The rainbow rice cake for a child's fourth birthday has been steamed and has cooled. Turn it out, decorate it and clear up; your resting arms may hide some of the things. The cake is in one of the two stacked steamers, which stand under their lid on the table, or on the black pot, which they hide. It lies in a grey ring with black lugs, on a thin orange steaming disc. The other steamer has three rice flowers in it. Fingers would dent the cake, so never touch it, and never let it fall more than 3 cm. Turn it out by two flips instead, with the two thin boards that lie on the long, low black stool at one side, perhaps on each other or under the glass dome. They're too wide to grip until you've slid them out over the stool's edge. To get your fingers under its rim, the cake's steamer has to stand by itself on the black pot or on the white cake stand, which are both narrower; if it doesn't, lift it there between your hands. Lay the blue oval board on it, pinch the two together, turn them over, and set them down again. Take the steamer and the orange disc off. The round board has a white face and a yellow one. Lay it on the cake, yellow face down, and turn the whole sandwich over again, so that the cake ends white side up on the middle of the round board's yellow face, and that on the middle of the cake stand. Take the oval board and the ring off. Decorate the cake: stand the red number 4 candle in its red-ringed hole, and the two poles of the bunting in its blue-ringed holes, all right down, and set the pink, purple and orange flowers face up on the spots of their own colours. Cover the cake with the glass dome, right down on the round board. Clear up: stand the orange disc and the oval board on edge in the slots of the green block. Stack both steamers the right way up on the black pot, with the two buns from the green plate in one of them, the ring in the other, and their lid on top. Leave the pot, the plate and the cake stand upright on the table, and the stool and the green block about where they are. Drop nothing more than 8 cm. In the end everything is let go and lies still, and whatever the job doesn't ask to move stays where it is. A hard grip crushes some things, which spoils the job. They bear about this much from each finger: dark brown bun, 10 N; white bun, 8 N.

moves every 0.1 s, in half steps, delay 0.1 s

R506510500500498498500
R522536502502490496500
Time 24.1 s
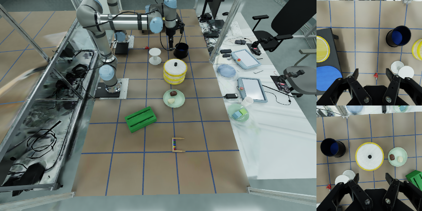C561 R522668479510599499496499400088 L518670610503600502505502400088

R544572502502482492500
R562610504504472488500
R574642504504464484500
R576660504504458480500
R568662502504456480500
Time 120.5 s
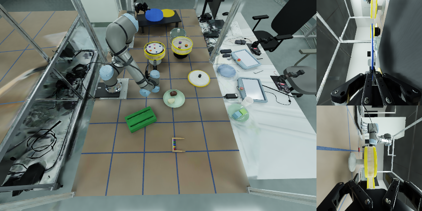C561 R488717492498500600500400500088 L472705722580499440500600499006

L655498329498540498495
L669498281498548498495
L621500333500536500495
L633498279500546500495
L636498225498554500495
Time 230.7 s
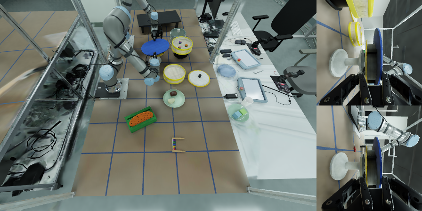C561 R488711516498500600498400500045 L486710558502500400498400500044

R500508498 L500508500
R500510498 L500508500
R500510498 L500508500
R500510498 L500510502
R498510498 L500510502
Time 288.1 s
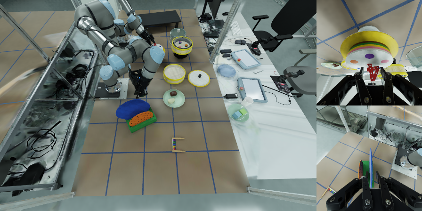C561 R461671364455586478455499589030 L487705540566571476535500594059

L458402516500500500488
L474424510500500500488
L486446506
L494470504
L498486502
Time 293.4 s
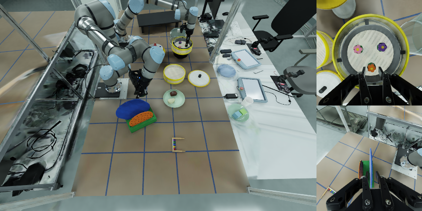C561 R461671364455586478455499589030 L571714556500600500524500597047

L500518498
L498510498500500500460
L498506498500500500460
L498504498500500500460
hold
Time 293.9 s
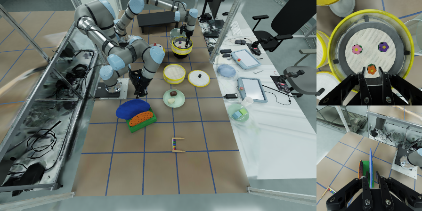C561 R461671364455586478455499589030 L571717556500600500524500597039

L500500498500500500469
L498500498500500500469
L498500498500500500469
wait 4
L498460498
L498420498
L500422498
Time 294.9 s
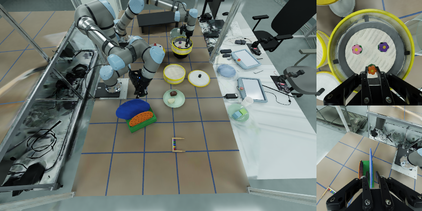C561 R461671364455586478455499589030 L571716556499600500524500597031

L502430498
L500456498
L500474498
L500484498
L500488498
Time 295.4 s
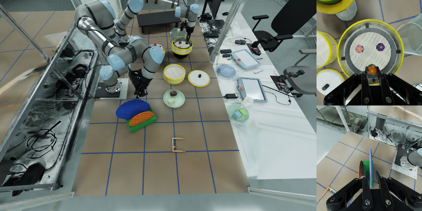C561 R461671364455586478455499589030 L571709556499600500524500597031

L500490498
L500490498
L500492498
L500494498
hold
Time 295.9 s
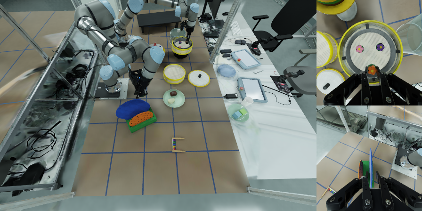C561 R461671364455586478455499589030 L571707555499600500524500597031

hold
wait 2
L488496490
L454482466500496500490
L398460433500494500490
L331440399500488500490
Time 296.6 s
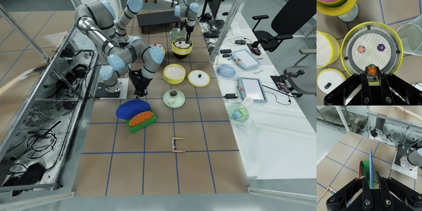C561 R461671364455586478455499589030 L569706554500600500523500597031

L265424373500484500490
L299438397500488500490
L255438397500486500490
L318458429500490500490
L270458429500486500490
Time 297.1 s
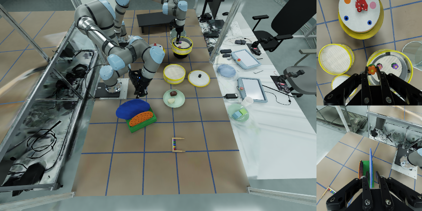C561 R461671364455586478455499589030 L540696538500600500517500599031

L232462436500484500490
L278472453500486500490
L254480463500486500490
L256490477500486500490
L266498487500486500490
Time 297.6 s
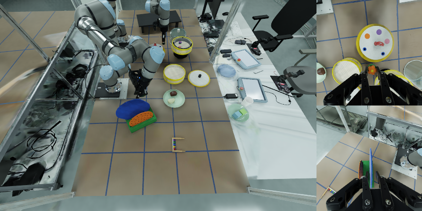C561 R461671364455586478455499589030 L505690528500600500510500600031

L308502495500488500490
L368504501500492500490
L422506502
L460504502
L480504502
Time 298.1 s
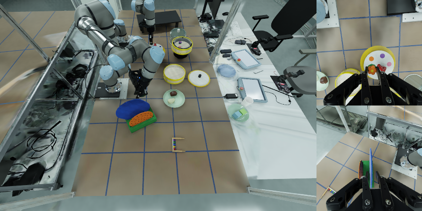C561 R461671364455586478455499589030 L480689527500600499504500600031

L490504502
L496504502
L498504500
hold
hold
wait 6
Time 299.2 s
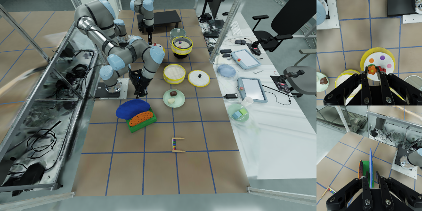C561 R461671364455586478455499589030 L478690527500600500504500600031

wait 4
L500510502
L500522502
L498534502
L498542502
L498546500
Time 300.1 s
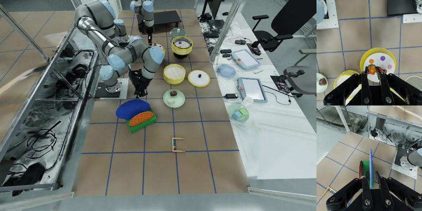C561 R461671364455586478455499589030 L478692527500600500504500600031

L498548500
L500548500
L500548500
L498550500
L498550500
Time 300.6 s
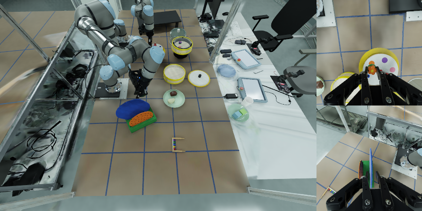C561 R461671364455586478455499589030 L477699527500600500504500600031

L498550500
L498548500
L498542500
L498536500
L500526500
